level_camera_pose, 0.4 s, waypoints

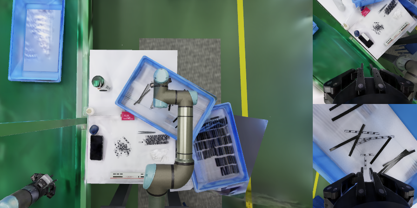R 28 1255 176, 1 100 0, -96 1 -27, 23. L -514 974 -336, -1 100 0, 69 0 -72, 23. Camera 1323, 0 100 4, 100 0 0
R507814294501600500404501473023 L371744166499600500569500428023

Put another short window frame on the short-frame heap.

R507816294501600500404500473021
